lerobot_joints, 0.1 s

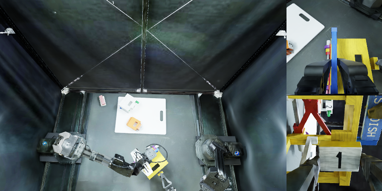R joints 55 38 14 -68 103 56, -158 -127 100, 85 53 -6, 4 5 100, 42. L joints -19 20 -4 38 57 -75, -65 -47 158, 38 -48 -79, -78 -63 0, 10. Camera -177 10 1254, 42 -2 -91, 2 -100 3
{"right_j1.pos": 55.5, "right_j2.pos": 38.5, "right_j3.pos": 13.8, "right_j4.pos": -67.9, "right_j5.pos": 102.6, "right_j6.pos": 55.7, "right_grip.pos": 66, "left_j1.pos": -19.0, "left_j2.pos": 19.7, "left_j3.pos": -3.7, "left_j4.pos": 37.7, "left_j5.pos": 57.5, "left_j6.pos": -75.2, "left_grip.pos": 16}

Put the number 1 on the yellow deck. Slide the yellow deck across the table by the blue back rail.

{"right_j1.pos": 56.5, "right_j2.pos": 37.9, "right_j3.pos": 14.8, "right_j4.pos": -68.1, "right_j5.pos": 102.6, "right_j6.pos": 55.9, "right_grip.pos": 0, "left_j1.pos": -19.0, "left_j2.pos": 19.8, "left_j3.pos": -3.6, "left_j4.pos": 37.5, "left_j5.pos": 57.4, "left_j6.pos": -74.9, "left_grip.pos": 0}
